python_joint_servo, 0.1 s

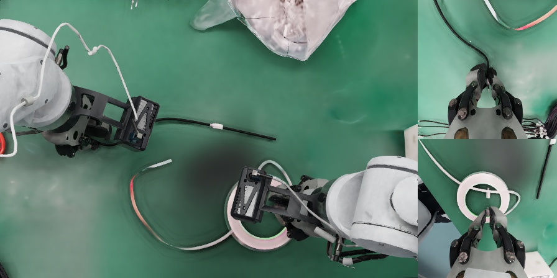R joints -36 -48 -1 -122 -44 10 68, 228 -45 26, 8 28 -96, 96 -28 0, 7. L joints 1 -38 33 -93 61 -41 -8, 336 237 13, -10 -31 -94, -96 29 0, 3. Camera 155 189 866, 21 -15 -97, -2 -99 15
right.servo_j([-0.623, -0.835, -0.022, -2.122, -0.766, 0.182, 1.185])
right.gripper.move(0.007)
left.servo_j([0.013, -0.657, 0.581, -1.619, 1.067, -0.717, -0.141])
left.gripper.move(0.003)

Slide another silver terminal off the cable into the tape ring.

right.servo_j([-0.632, -0.841, -0.029, -2.107, -0.775, 0.183, 1.171])
right.gripper.move(0.000)
left.gripper.move(0.000)
